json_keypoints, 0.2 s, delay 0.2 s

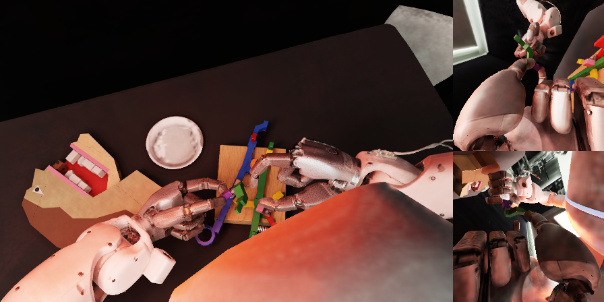R 308 -44 230, -2 94 -33, -97 -9 -21, 20, tips -51 -78 195, -47 -105 195, -28 -77 96, -8 -81 89, 9 -88 81. L 332 9 187, -35 -91 23, 50 -38 -78, 13, tips -49 82 191, -49 105 193, -29 79 95, -10 81 92, 9 87 82. Camera 186 62 801, 34 -14 -93, -37 -93 0
{"right": {"points": [310.6, -157.1, 269.7, 327.6, -41.9, 234.5, 288.5, -45.6, 226.2], "thumb": [-50.8, -77.9, 195.4], "index": [-47.2, -105.3, 195.4], "middle": [-28.1, -76.8, 96.2], "ring": [-8.0, -81.2, 89.4], "little": [9.5, -88.5, 80.7]}, "left": {"points": [373.5, 118.3, 159.8, 340.2, 2.7, 174.0, 323.7, 15.4, 199.8], "thumb": [-49.0, 82.2, 191.4], "index": [-48.8, 105.4, 192.7], "middle": [-28.7, 78.7, 95.4], "ring": [-9.7, 80.8, 91.6], "little": [8.8, 87.5, 81.6]}}

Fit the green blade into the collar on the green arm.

{"right": {"points": [310.2, -157.4, 269.4, 328.4, -42.0, 234.6, 286.8, -46.0, 225.8], "thumb": [-50.7, -78.1, 195.4], "index": [-47.1, -105.1, 195.3], "middle": [-28.0, -76.6, 96.3]}, "left": {"points": [361.9, 116.3, 147.7, 332.6, 3.0, 175.8, 323.4, 11.0, 191.7], "thumb": [-49.1, 82.0, 191.5], "index": [-48.8, 105.3, 192.6], "middle": [-28.7, 78.7, 95.3]}}
